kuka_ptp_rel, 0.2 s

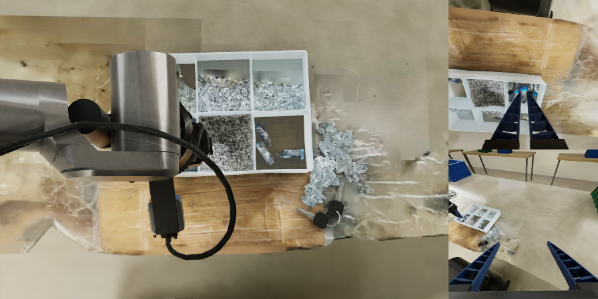R joints 50 -45 -71 -130 63 -66 51, 241 -413 239, 75 31 -59, 39 -92 0, 101. L joints -100 50 -93 -115 -89 -67 -5, 312 81 58, 0 0 -100, -15 99 0, 12. Camera 190 -2 893, 15 0 -99, 2 -100 0

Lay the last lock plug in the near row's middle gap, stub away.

L: PTP_REL {A1 1.15, A2 -0.57, A3 -1.03, A4 -0.22, A5 -2.13, A6 1.15, A7 1.86}
L: GRIP(5.2)
